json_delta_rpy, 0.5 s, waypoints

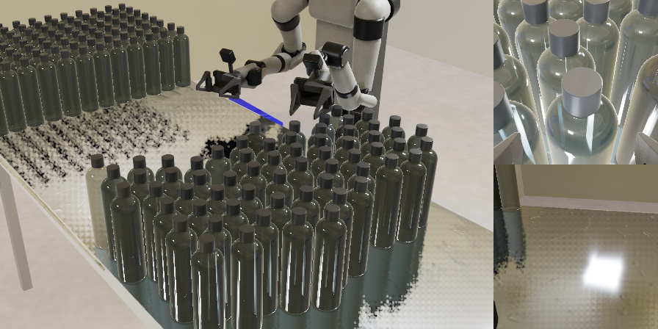R 471 -141 122, 98 20 1, 20 -98 -1, 89. L 555 334 222, 86 39 -34, 41 -91 -1, 58. Base. Camera 1571 1275 810, -59 -66 -47, -75 66 0

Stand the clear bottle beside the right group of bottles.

{"right": {"position": {"x": 0.0, "y": 0.1, "z": 0.1}, "grip": 1.00}, "left": {"position": {"x": 44.9, "y": -50.4, "z": 1.7}, "rotation": {"roll": 0.0, "pitch": 0.8, "yaw": 0.6}, "grip": 0.65}}
